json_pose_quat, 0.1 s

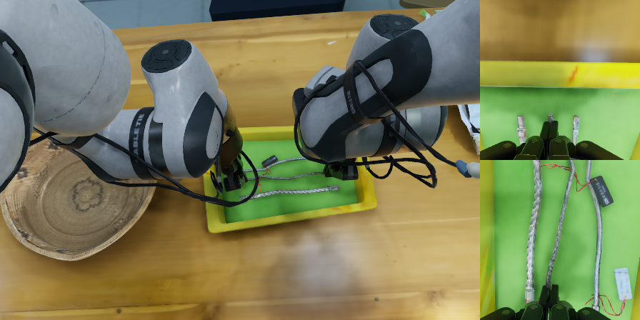R 453 -136 37, -2 15 -99, 99 10 -1, 6. L 451 33 33, 2 -22 -98, 100 10 0, 4. Camera -10 -1 848, 52 3 -85, -3 -100 -6
{"right": {"position": [0.453, -0.136, 0.037], "rotation": [0.059, -0.669, -0.740, -0.048], "gripper": 0.006}, "left": {"position": [0.451, 0.033, 0.033], "rotation": [0.080, 0.667, 0.737, -0.074], "gripper": 0.004}}

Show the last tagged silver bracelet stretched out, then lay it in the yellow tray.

{"right": {"position": [0.462, -0.123, 0.030], "rotation": [0.059, -0.675, -0.734, -0.054], "gripper": 0.024}, "left": {"position": [0.449, 0.027, 0.031], "rotation": [0.083, 0.673, 0.731, -0.076], "gripper": 0.024}}
